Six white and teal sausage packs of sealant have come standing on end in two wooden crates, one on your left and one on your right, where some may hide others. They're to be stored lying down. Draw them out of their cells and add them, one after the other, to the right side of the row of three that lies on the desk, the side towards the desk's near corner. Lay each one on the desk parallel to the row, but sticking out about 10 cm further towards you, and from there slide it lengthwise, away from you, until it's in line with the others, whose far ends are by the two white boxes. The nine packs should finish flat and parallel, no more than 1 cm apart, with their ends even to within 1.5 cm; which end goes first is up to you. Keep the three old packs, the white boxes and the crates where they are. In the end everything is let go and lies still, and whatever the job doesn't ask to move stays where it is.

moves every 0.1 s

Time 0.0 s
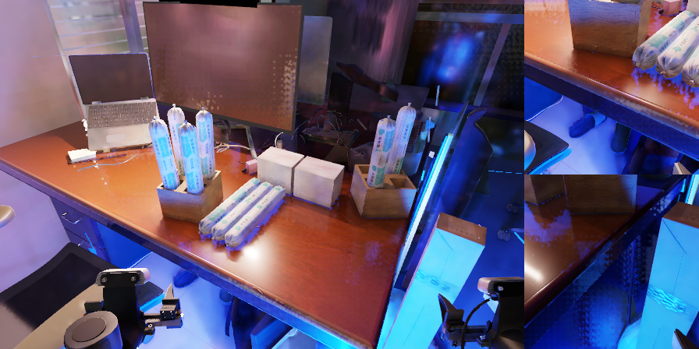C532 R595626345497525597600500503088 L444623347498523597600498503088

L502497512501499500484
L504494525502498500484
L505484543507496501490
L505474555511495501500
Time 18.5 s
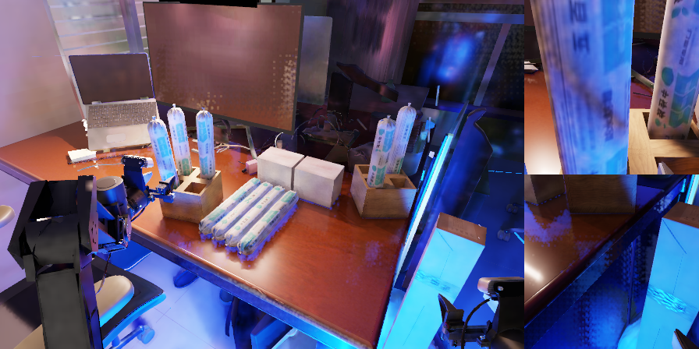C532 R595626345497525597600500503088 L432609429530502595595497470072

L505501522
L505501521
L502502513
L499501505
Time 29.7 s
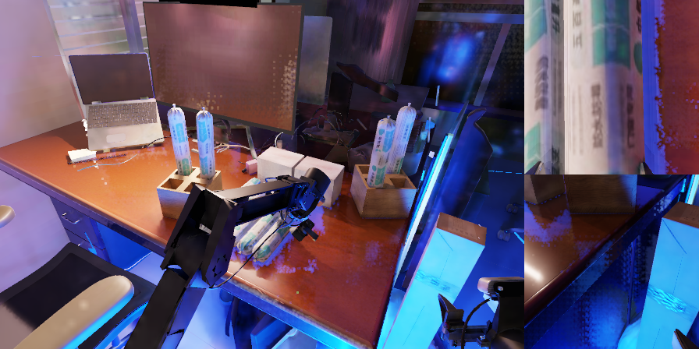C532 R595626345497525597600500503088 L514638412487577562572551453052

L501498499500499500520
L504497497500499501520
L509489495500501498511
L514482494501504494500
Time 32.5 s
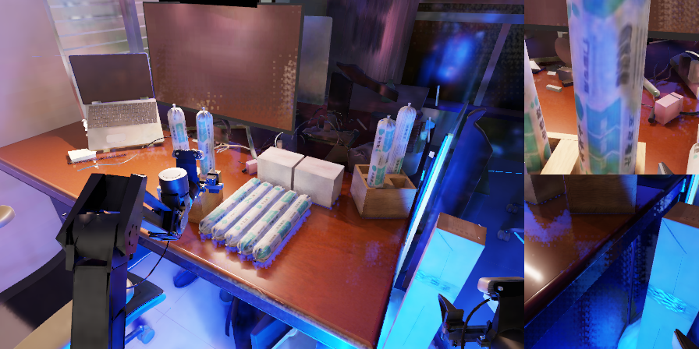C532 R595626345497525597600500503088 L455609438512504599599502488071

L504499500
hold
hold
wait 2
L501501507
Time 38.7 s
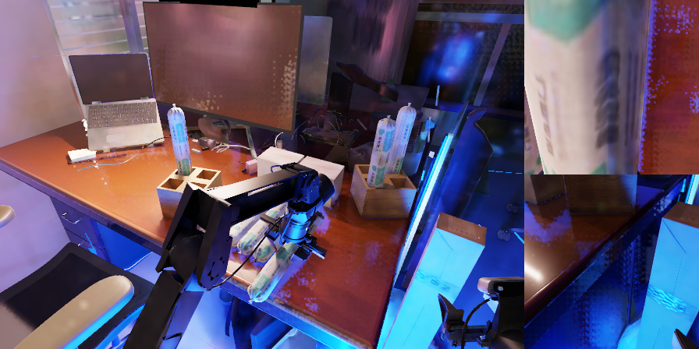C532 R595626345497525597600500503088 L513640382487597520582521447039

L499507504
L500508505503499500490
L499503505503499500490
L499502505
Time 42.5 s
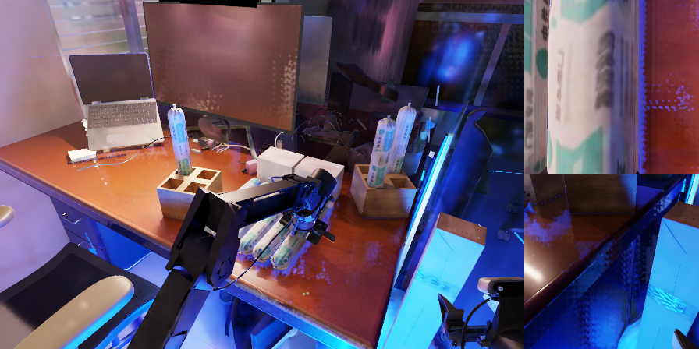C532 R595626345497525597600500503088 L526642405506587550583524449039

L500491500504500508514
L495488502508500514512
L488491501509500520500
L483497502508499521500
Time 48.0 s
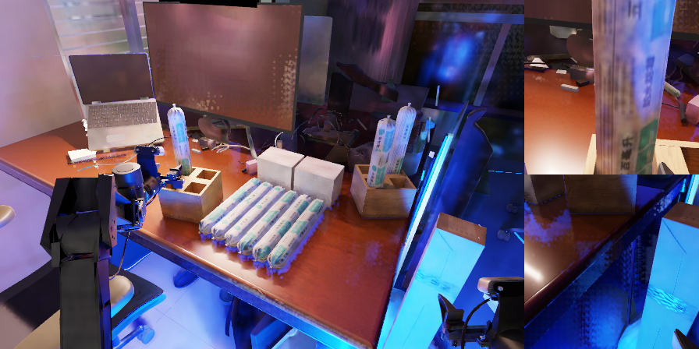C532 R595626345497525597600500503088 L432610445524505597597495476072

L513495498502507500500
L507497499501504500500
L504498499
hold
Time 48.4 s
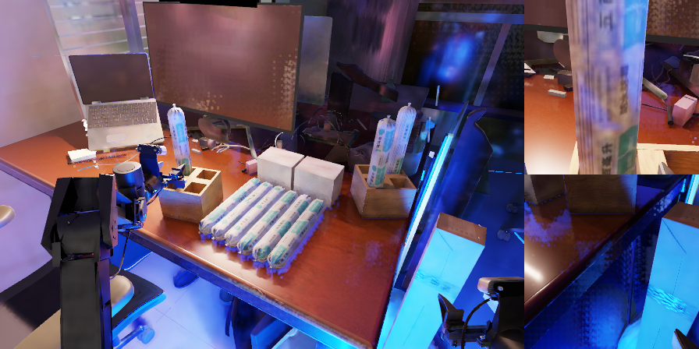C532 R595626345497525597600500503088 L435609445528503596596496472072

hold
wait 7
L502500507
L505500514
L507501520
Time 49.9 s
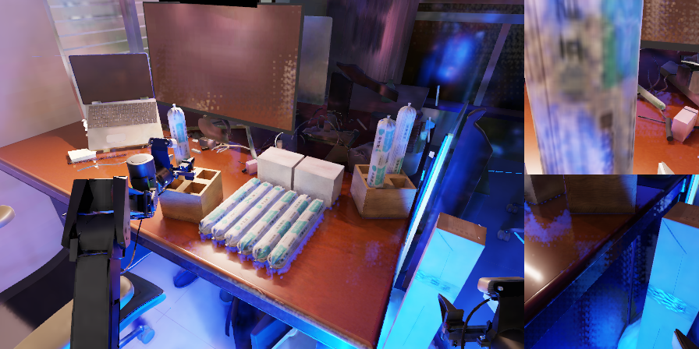C532 R595626345497525597600500503088 L440609455530503595595496470072

L500504505
L498503502
L498503502
L498503501
L498502501
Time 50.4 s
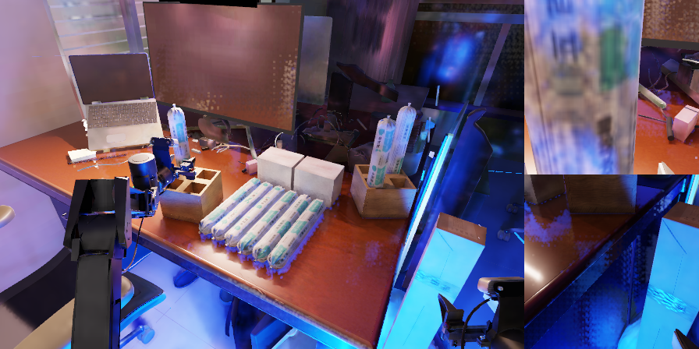C532 R595626345497525597600500503088 L440609455530504595595496470072

L498502501
hold
hold
hold
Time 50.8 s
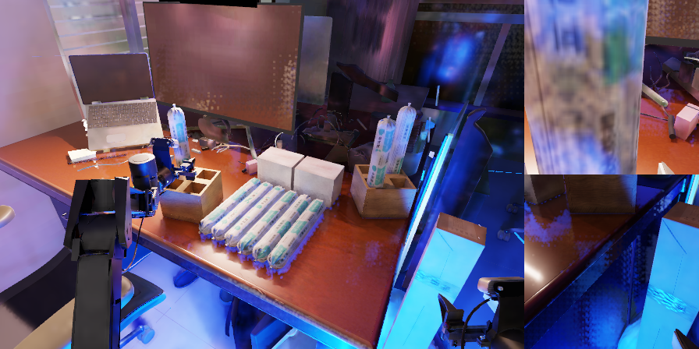C532 R595626345497525597600500503088 L439610455530504595596496471072

hold
hold
L500500500500500500460
L500500500500500500460
L500500500500500500460
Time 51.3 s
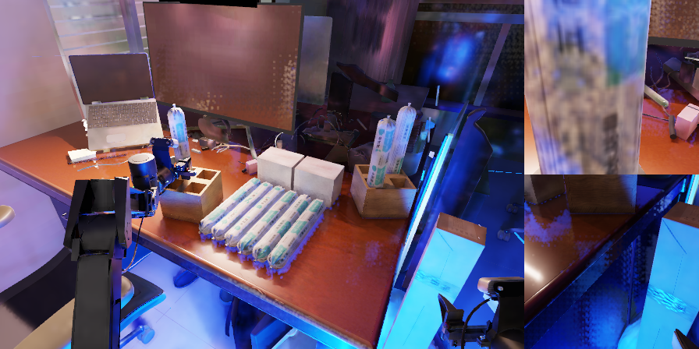C532 R595626345497525597600500503088 L439610455529504595596496471044

L501500500500500500460
L501499497504500501460
L502499493509500502460
L502493494510500502460
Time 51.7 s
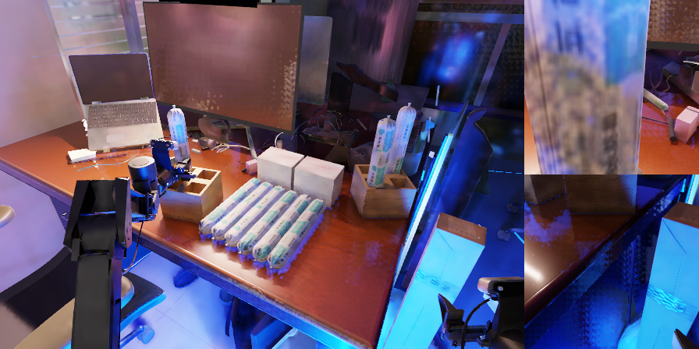C532 R595626345497525597600500503088 L440610454530500595595499470042

L501486497509500501490
L501472499505500501490
L501458499505500501490
L501443499504500500490
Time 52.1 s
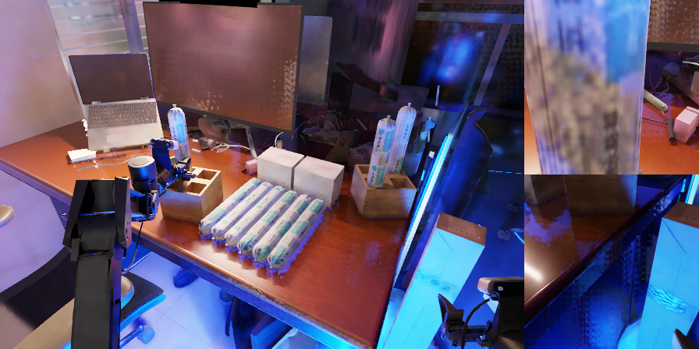C532 R595626345497525597600500503088 L440609454529502596596498471042

L501426498507500501490
L502411496511500501490
L503400495514501502490
L503402495514501502490
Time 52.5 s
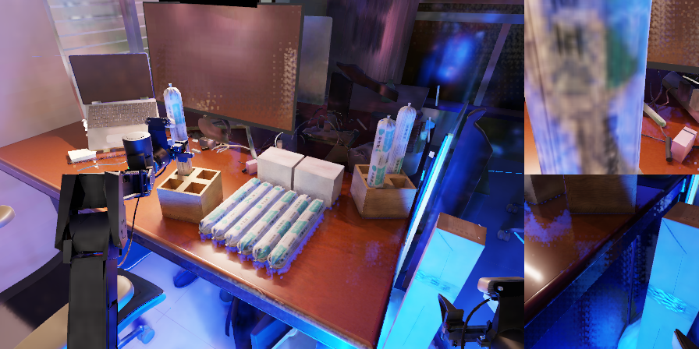C532 R595626345497525597600500503088 L439592455528504596596497472042

L502411494512501501490
L507424486507501504490
L513431478502501506490
L522453467496502510490
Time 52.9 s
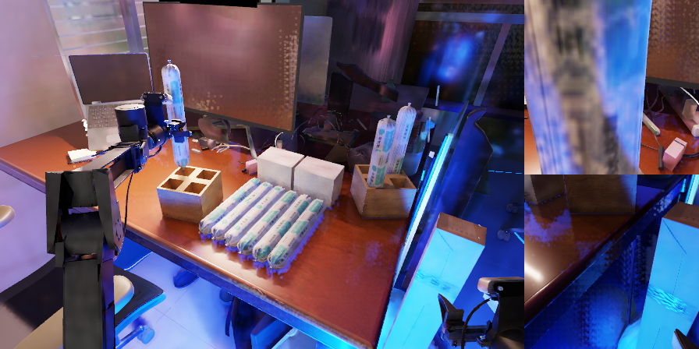C532 R595626345497525597600500503088 L441579452528512595596498472042

L529472460492502513490
L533490457488503515490
L533501458486503515490
L533504458486503515490
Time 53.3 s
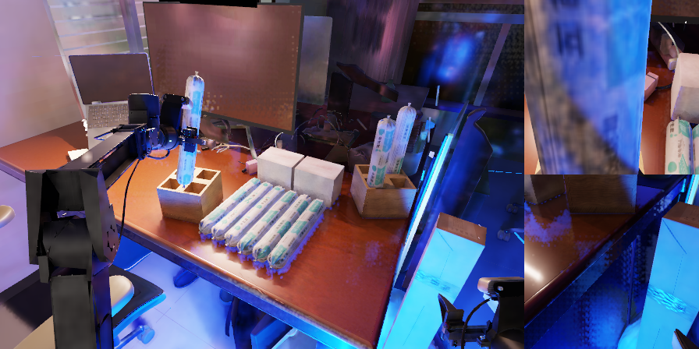C532 R595626345497525597600500503088 L452586436527542586594506467042

L533501458487502515490
L536499460489502514490
L539501462490502512490
L542503466492502510490
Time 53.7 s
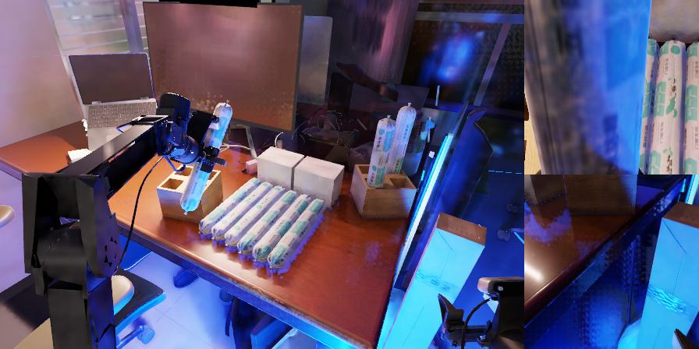C532 R595626345497525597600500503088 L465595419519567571591515462042

L542505468492501508490
L543504470494500506490
L544504472496499505490
L545505474497499504490
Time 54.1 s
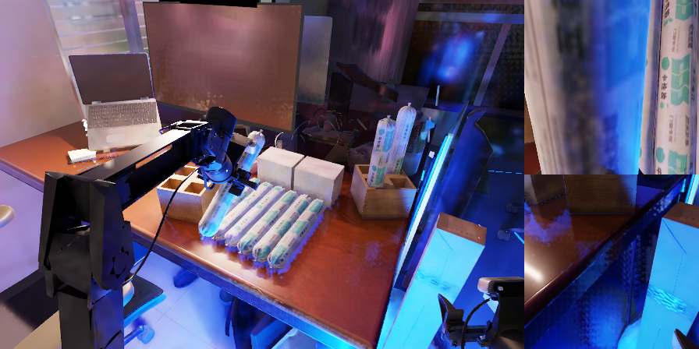C532 R595626345497525597600500503088 L482605404512581558588519456042

L545506475497498504490
L545508476496498504490
L545512476495497504490
L544513476495497504490
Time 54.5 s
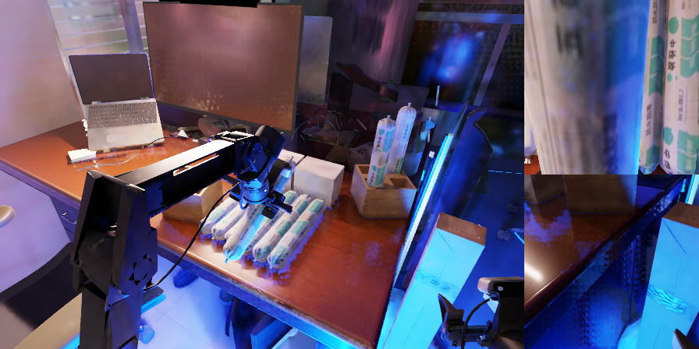C532 R595626345497525597600500503088 L500614392505588547585520452042

L544512477495497504490
L544513477495497505490
L543514476495497506490
L535521479493497506490
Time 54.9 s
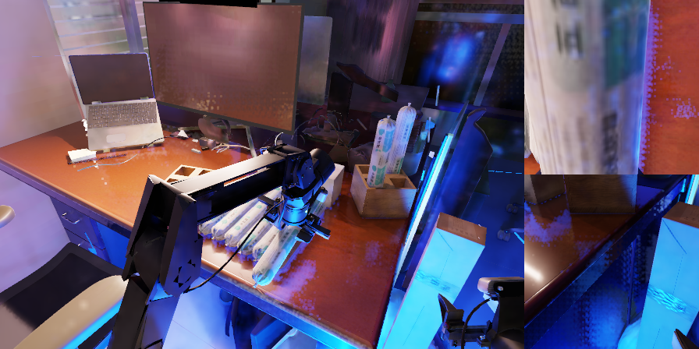C532 R595626345497525597600500503088 L517623381498594535583521449042

L527527483492496507490
L513531492492496507490
L503532498492497508490
L498521502496498505490
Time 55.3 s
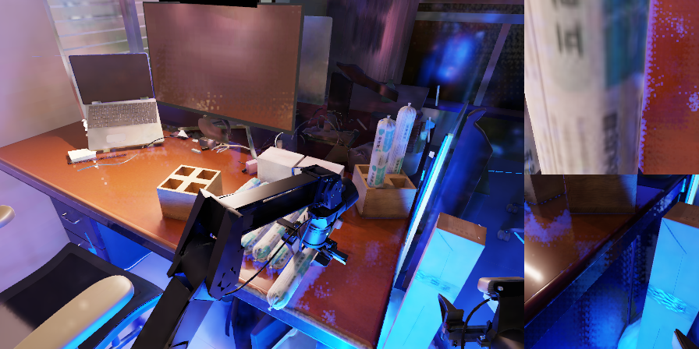C532 R595626345497525597600500503088 L523638376489597521582521447042

L497511503
L498505503
L499507503
L500502503
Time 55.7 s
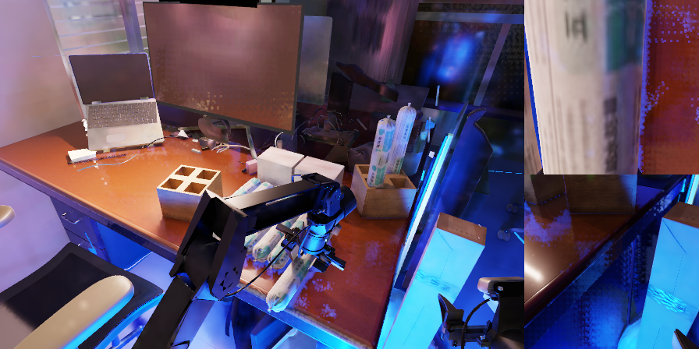C532 R595626345497525597600500503088 L522642376488597521582522447041

L500501503
L500501503
L500501503
L500501503
L500501503
L500501503
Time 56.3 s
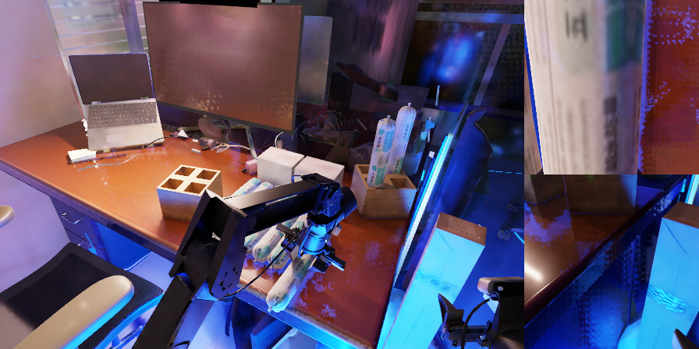C532 R595626345497525597600500503088 L522642376488597522582522447041

L500501503
L503500506
L505498509503500498490
L508498513505500497490
L509497515506501496490
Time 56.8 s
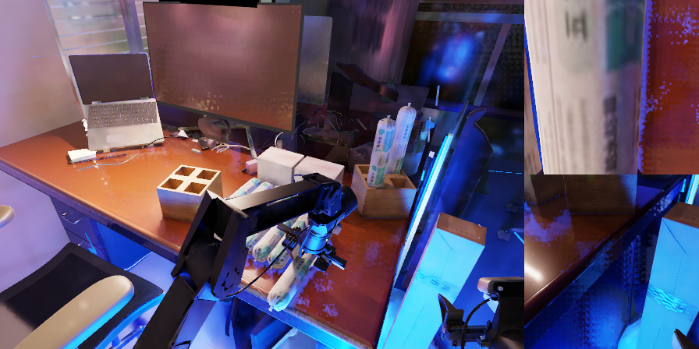C532 R595626345497525597600500503088 L523642377488597523582522448041

L513497520508501495490
L514498523509501495490
L513498522509501495490
L512498521509502495490
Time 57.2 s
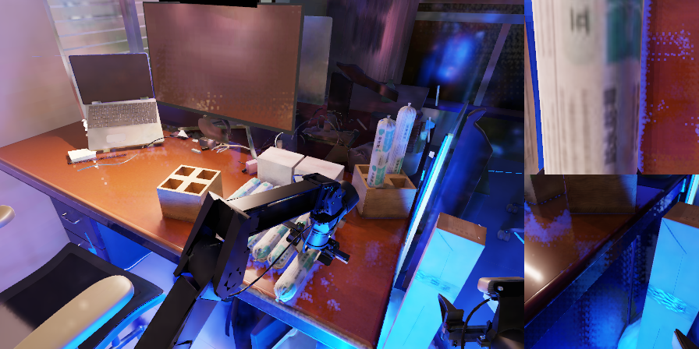C532 R595626345497525597600500503088 L527642383494595530582522448041

L512499521509502495490
L513499521509501495490
L512499521509501495490
L512499521508501495490
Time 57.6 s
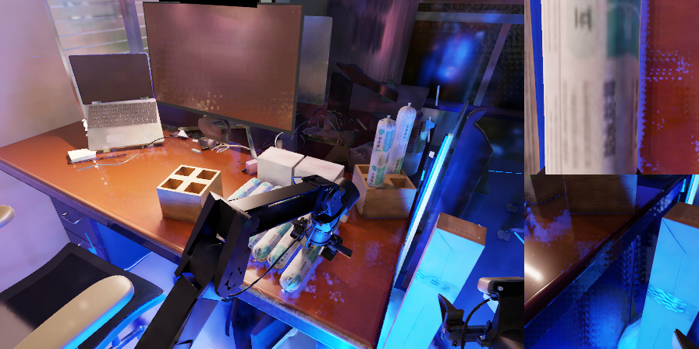C532 R595626345497525597600500503088 L531642389500592538583522448041

L512499521508502495490
L512499520508502495490
L512500520508502496490
L512500519508502496490
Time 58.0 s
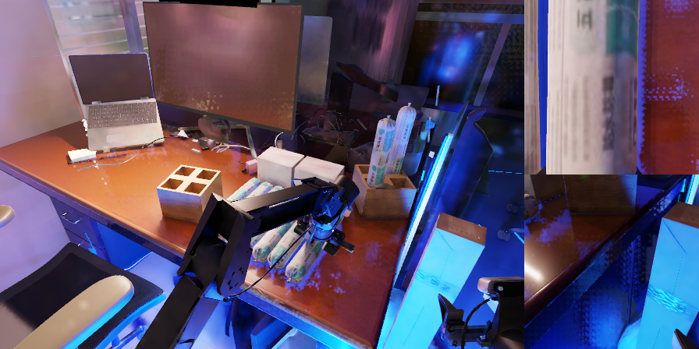C532 R595626345497525597600500503088 L535642395505589546582522448041

L508500513505501497490
L505500507502500498490
L502501503
L501501502
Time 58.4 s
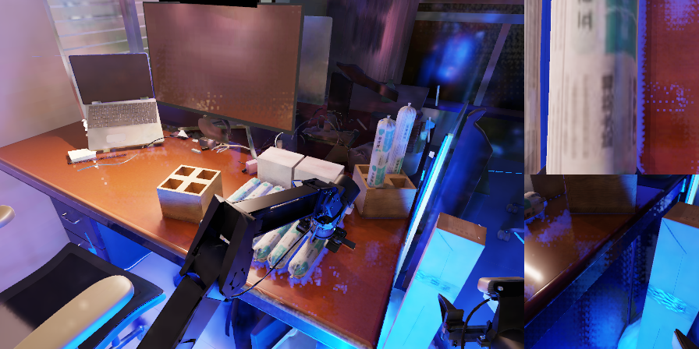C532 R595626345497525597600500503088 L536642398507587548582523448040

hold
hold
L501497501503500503514
L501493500505500506512
L498489500507500511510
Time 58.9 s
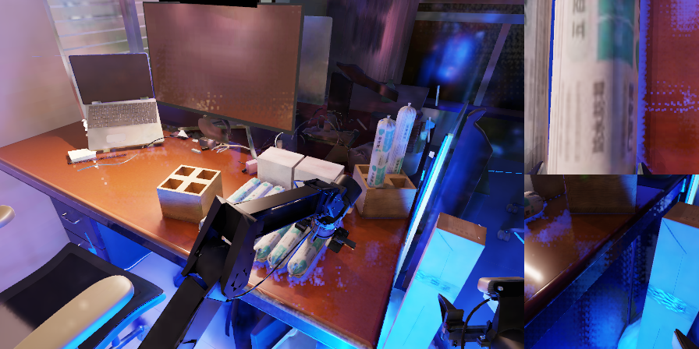C532 R595626345497525597600500503088 L536641399503585552582527450050

L496487498508500514500
L491493499507500515500
L487498501505500514500
L486499503504500512500
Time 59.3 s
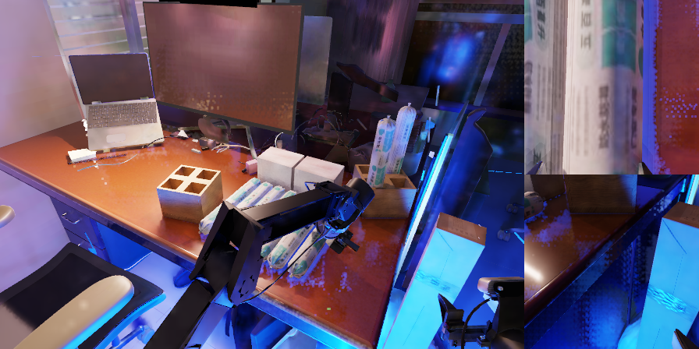C532 R595626345497525597600500503088 L536638399494580559577542451051

L483498505505499513500
L484498504504499511500
L486498503503498508500
L488498502502498505500
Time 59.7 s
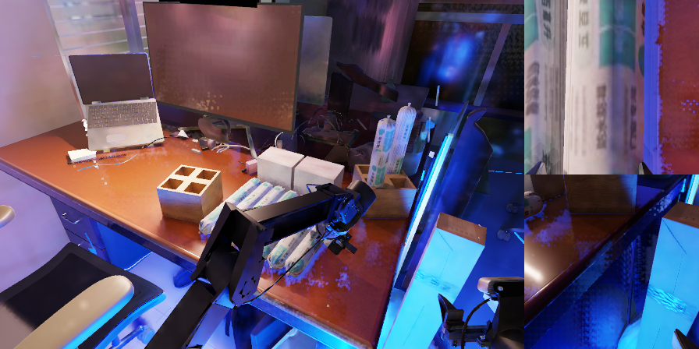C532 R595626345497525597600500503088 L535639400490578562573547451051

L489498502502498505500
L489496502502498505500
L489495502502498504500
L490495501501498504500
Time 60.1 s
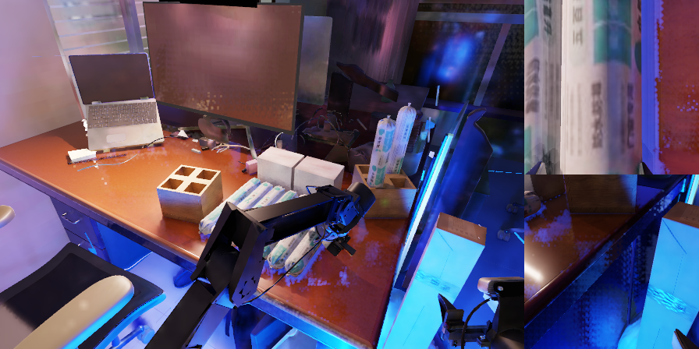C532 R595626345497525597600500503088 L534639400488577562573549452051

L492496501501498503500
L495496501
L496497501
L496497501
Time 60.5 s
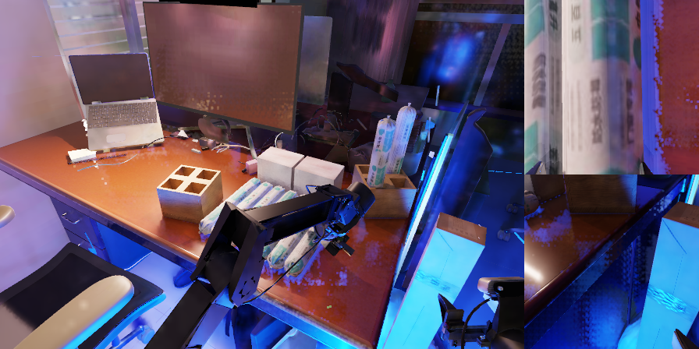C532 R595626345497525597600500503088 L533639400487577562572550453051

L497498501
L497498501
L497498501
L498499501
L498499501
L498499501
L498499501
hold
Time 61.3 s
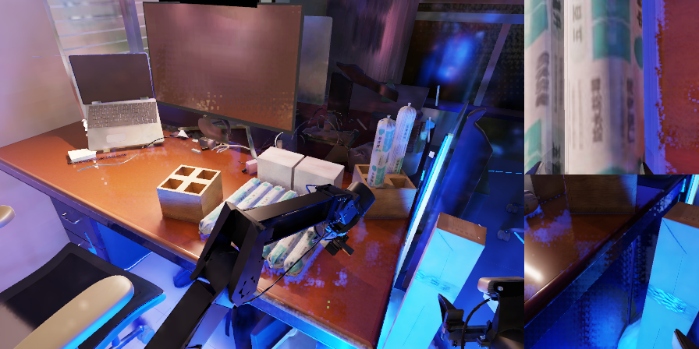C532 R595626345497525597600500503088 L533639400486577562572551453052

R500500500500500500484 L502498500
R500500500500500500484 L504497498
R500500500500500500491 L506488497501501498500
L509482497502502496500
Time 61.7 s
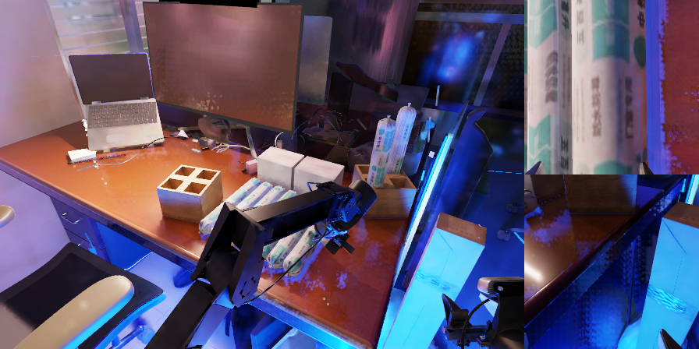C532 R595626345497525597600500503073 L532636399485576563572552454052

L507469493503505489500
L505459490505508482500
R497497511501501500500 L499470481504507478500
R494494522502502500500 L490484475504504479500
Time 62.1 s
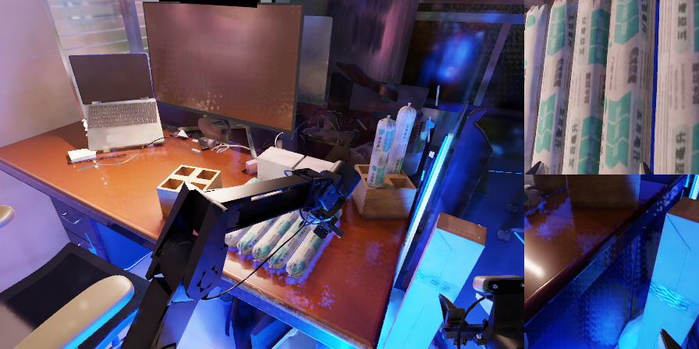C532 R593628347497528596600500504073 L522621397492571570578549460052

R491485540506505499500 L480493471504501481500
R490477552509507500500 L477491472505500480500
R488467560512508500500 L476489473505500479500
R488463562514509501500 L476490473505500480500
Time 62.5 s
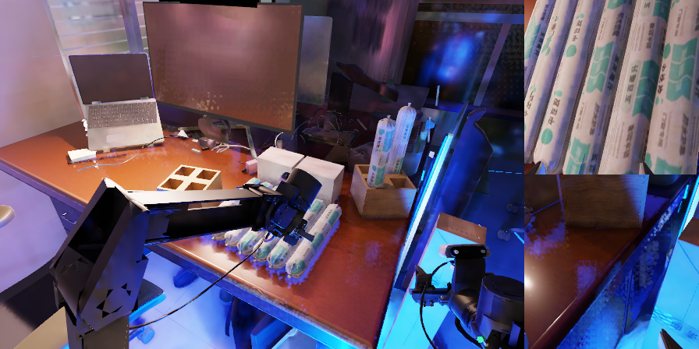C532 R589624365503525597600497498073 L503616387494565576587540473052

R487471560511508501500 L475493473505501481500
R487475558509508501500 L476495473505502481500
R487478557508508500500 L475496474505502482500
R487480557507508500500 L475496474505502482500
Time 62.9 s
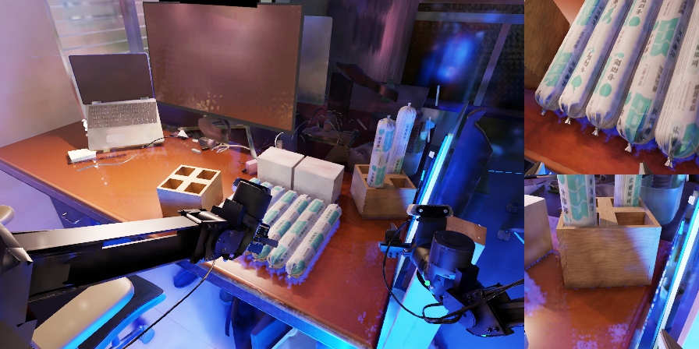C532 R583617388512516598599497488073 L483612377494558581594530486052

R487481556506507500500 L474497474505503483500
R487481556506507499500 L474498475505503483500
R488483556506508499500 L474498476505504484500
R489486556505508498500 L474498477505504484500
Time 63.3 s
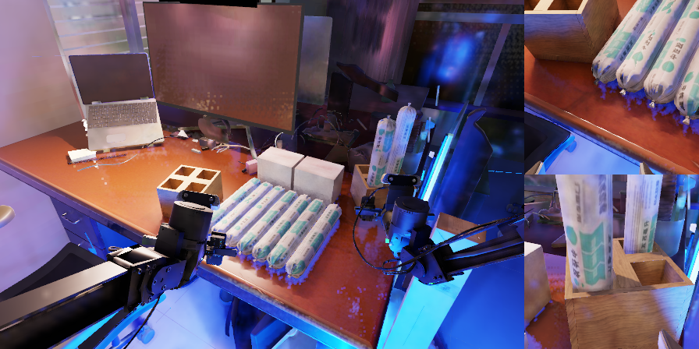C532 R577611410520508598598498480073 L463610367492551586599517499052

R495489549505508498500 L475497478505505485500
R500492542505508498500 L475497478505506486500
R502495524503506499500 L484499482504508488500
R503496508501503499500 L493500487503509490500
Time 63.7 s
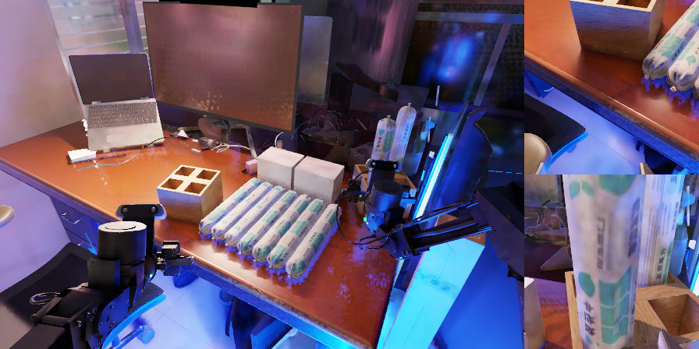C532 R576610423527503596596497473073 L445608359489545589599505509052

R503496501 L509501495501512492500
R502496501 L519501501501513494500
R502496500 L525501504501513495500
R502496500 L523501505501512496500
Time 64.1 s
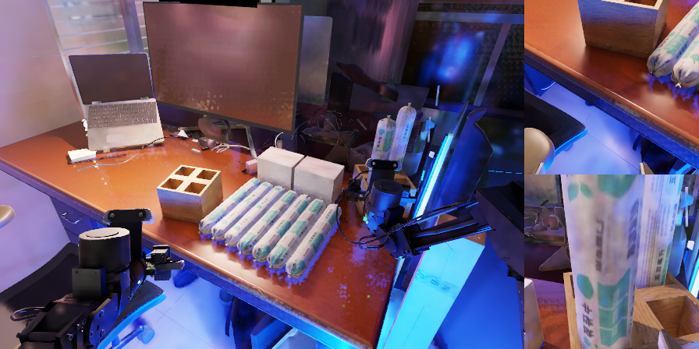C532 R576610424528503596596496473073 L443609357491545589600503508052

R502497500 L523500505501512496500
R501497500 L522499505501512496500
R500497500 L519498504501510496500
R500498500 L514499503501508497500
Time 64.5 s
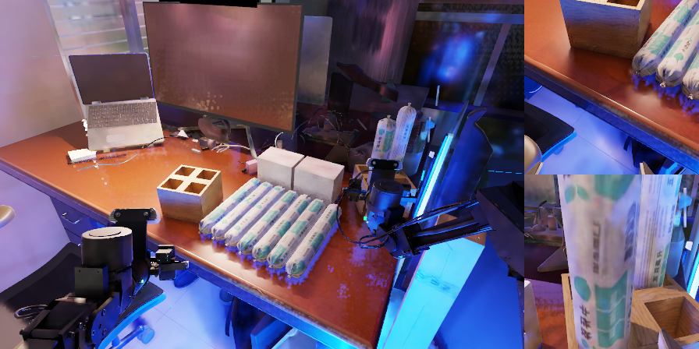C532 R576609424528503596596496472073 L446609358498545589600501502052

L510499502501505498500
L506499501500503499500
L502500500
hold
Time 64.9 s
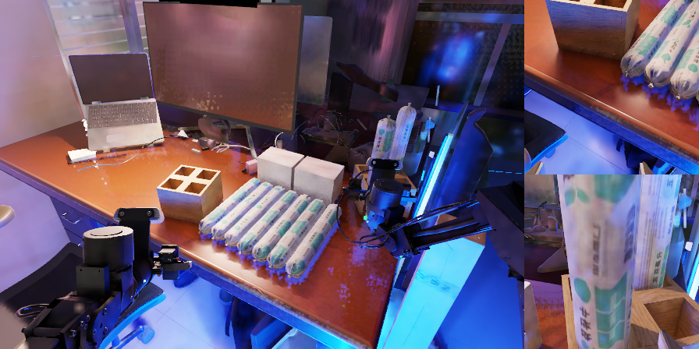C532 R576609424528503596596496472073 L448609359501545589600499499052

hold
hold
hold
hold
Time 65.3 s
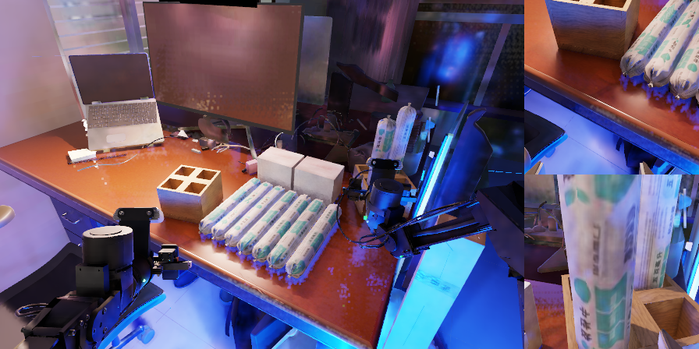C532 R576609424528503596596496472073 L448609358501545589600499499052

hold
R503499508
R505499516
R507503521500500501500
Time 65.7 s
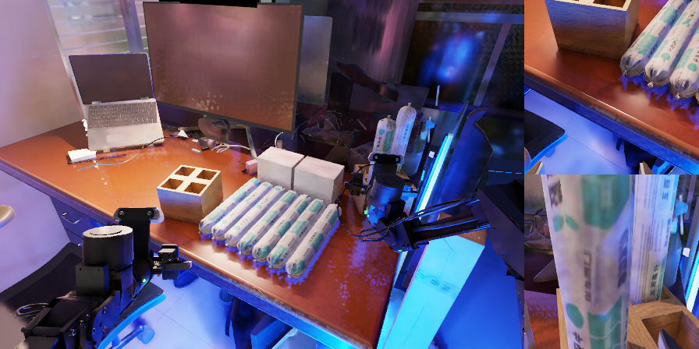C532 R578607427530501595595497470073 L448609358501545589600499499052

R506508522
R505507522
R505505522
R502505514
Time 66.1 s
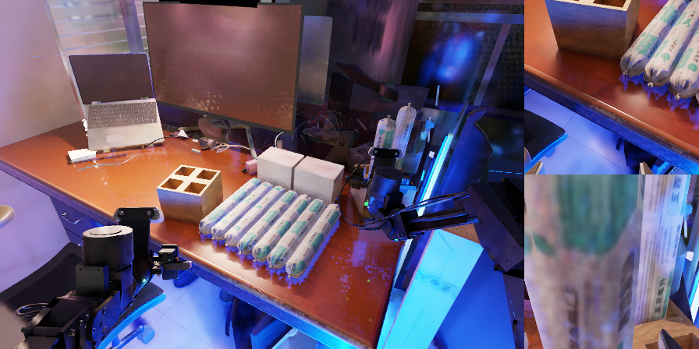C532 R581607435530502595595497470073 L448609358501545589600499499052

R499506506
R498506501
R497505501
R497505501
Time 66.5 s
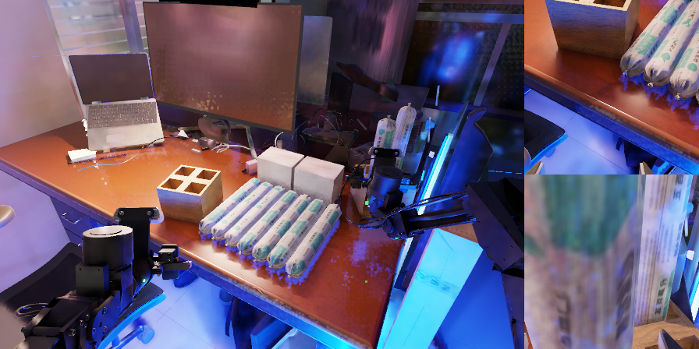C532 R582608436530503595595497470073 L448609358501545589600499499052

R498504500
R499502500
hold
hold
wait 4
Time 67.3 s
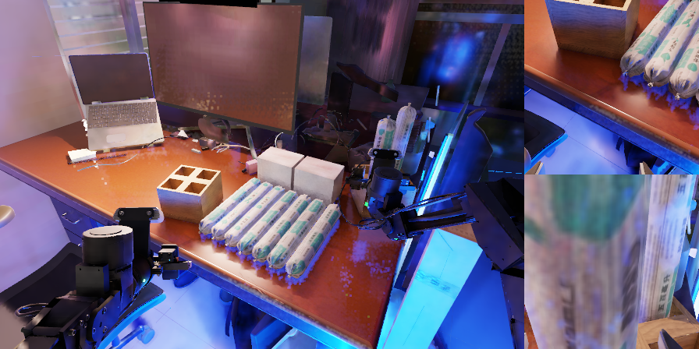C532 R581609436529503596596497471073 L448609358501545589600499499052

R500499500500500500460
R500500501500500500460
R500500501500500500460
R500500500500500500460
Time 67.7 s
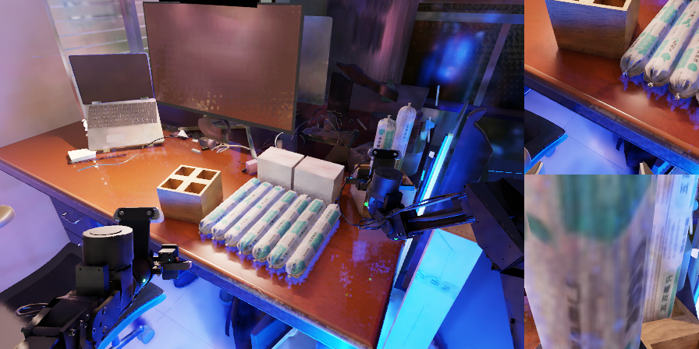C532 R581609436528503596596497472039 L448609358501545589600499499052

R503500504496500503461
R505500507492500505462
R503495505495500505463
R501489501500500503463
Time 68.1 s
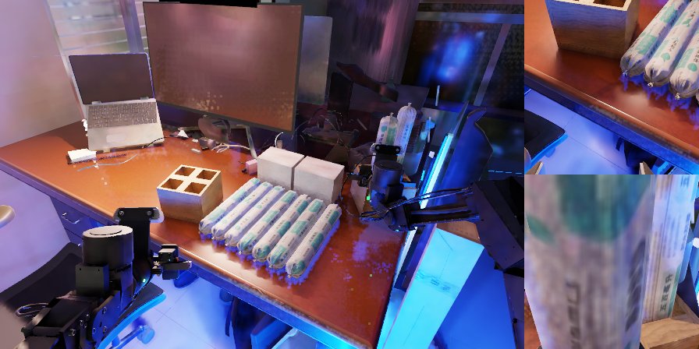C532 R582609438529509595596500471038 L448609358501545589600499499052

R500474500
R500460500
R500443500503500500490
R501427500507500501490
